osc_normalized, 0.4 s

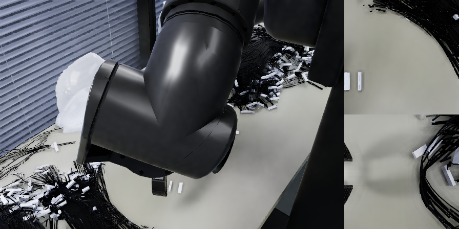R 291 -31 40, 0 0 -100, -100 4 0, 30. L 114 249 80, -1 0 -100, 50 -86 -1, 105. Camera -246 665 707, 49 -60 -63, -77 -63 0

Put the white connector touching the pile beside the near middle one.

[-0.518, 0.208, 0.037, -0.004, -0.011, 0.571, 1.00, 0.000, 0.000, 0.000, 0.000, 0.000, 0.000, -1.00]
